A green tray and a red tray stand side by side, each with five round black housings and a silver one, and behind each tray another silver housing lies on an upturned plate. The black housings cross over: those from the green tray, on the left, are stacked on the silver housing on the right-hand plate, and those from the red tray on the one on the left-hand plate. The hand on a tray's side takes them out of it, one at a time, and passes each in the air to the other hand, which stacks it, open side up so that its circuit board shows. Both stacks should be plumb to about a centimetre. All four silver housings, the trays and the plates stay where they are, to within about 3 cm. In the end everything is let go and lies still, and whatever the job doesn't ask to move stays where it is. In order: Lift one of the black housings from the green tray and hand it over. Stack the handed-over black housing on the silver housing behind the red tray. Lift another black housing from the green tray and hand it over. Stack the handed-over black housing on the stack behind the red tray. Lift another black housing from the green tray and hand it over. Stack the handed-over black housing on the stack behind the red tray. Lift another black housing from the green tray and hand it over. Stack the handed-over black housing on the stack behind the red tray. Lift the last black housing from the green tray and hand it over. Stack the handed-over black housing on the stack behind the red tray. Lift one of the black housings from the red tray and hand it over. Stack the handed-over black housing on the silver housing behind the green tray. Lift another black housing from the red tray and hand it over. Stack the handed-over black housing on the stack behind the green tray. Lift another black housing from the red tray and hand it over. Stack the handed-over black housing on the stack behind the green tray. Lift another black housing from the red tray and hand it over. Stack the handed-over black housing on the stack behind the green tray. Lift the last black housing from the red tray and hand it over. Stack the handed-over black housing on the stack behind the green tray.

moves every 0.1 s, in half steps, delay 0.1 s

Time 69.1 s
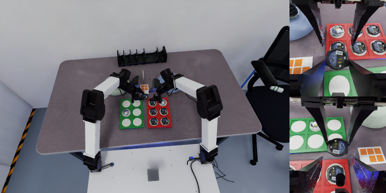C556 R502707391429571501502501600060 L494707392570571499501498400046

R477506499
R473506500
R479504500
R485504500
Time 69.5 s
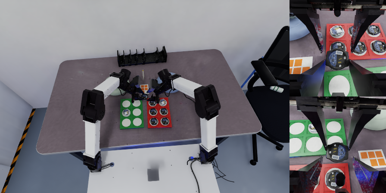C556 R498709391429571501502501600060 L494707392570571499501498400046

R490502499
R492502498
R494500498500498500472
R498500499500498500472
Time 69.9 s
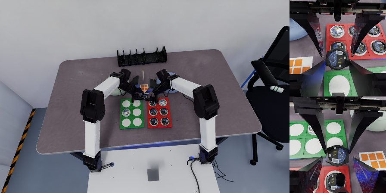C556 R497709391429571501502501600049 L494707392570571499501498400046

R499500497500498500484
R499500497500498500488
R498500499500498500488
R499500497500498500488
